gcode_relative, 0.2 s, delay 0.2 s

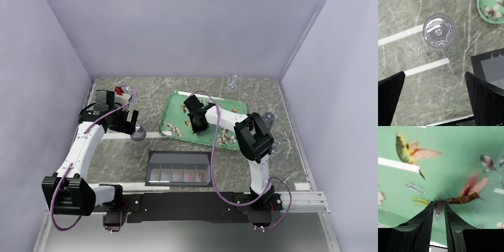R 354 -52 23, 38 10 -92, 26 -97 0, 15. L 290 276 168, 54 -16 -83, -29 -96 -1, 86. Camera -178 6 948, 52 -1 -86, -1 -100 1

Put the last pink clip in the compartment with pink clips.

T1 G91 G1 X0.9 Y-0.2 Z1.2 A0.2 B0.0 C-0.1 S0.4
